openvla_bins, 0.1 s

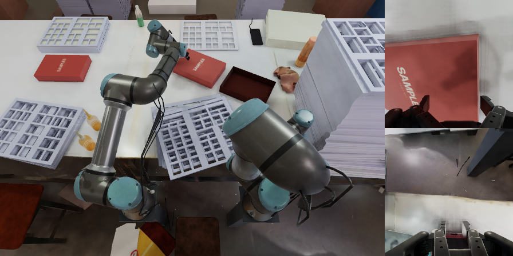R 463 115 1049, 8 50 86, -100 9 4, 32. L -55 -473 1355, 52 29 80, -73 -35 59, 87. Camera 984, -1 -51 -86

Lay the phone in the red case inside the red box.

127 126 130 128 128 128 93 128 128 128 128 128 128 255
